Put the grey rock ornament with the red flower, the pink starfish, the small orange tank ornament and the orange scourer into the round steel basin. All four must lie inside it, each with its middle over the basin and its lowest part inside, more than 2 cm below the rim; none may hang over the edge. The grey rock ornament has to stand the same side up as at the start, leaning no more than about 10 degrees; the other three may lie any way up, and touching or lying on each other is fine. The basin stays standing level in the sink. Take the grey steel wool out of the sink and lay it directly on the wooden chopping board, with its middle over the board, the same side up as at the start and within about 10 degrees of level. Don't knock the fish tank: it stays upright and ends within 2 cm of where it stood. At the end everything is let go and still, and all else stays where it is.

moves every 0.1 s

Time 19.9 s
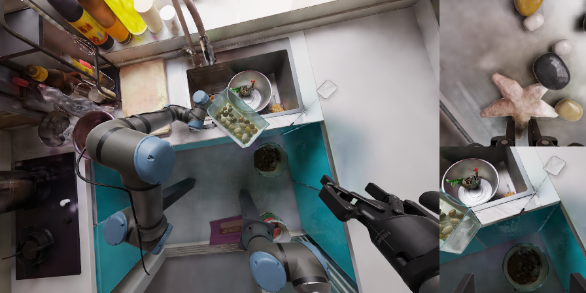C582 R562582238509588546598499483087 L479733318524597491532500595015

L500500500500500500485
L500496498500500499485
L501488493499500498490
L501484491499500497490
L500489494
L499497498
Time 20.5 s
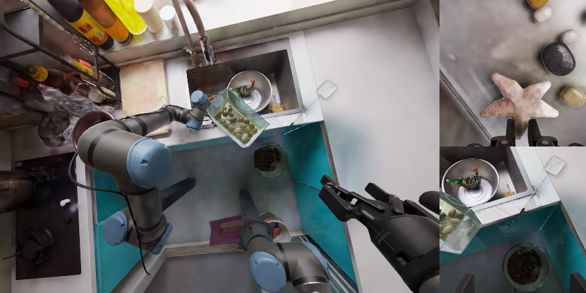C582 R562582238509588546598499483087 L480729316527596490532501595015

hold
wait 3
L503495505499501498490
L510481518499505492490
L519459536499509484490
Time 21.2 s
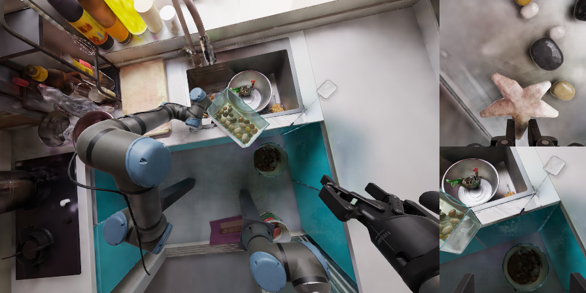C582 R562582238509588546598499483087 L482725319532594488536500593015

L525436552501512476490
L525417562503513472490
L520406565506512470490
L513404560507510472490
